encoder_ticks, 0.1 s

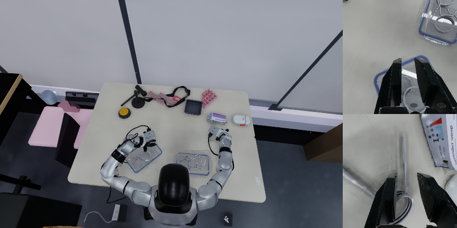R joints -69 -46 66 62 19 11 36, 431 -275 34, 57 3 -82, 74 -46 49, 27. L joints -53 76 -32 -13 -48 44 -54, 294 122 145, 23 -66 -71, -94 -33 0, 17. Camera -98 10 1175, 49 3 -87, 6 -100 1
1261,1528,2800,2755,2259,2173,2462,27,1449,2914,1688,1906,1507,2546,1429,17

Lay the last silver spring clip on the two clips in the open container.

1262,1544,2801,2796,2255,2146,2467,27,1449,2914,1688,1906,1507,2546,1429,18
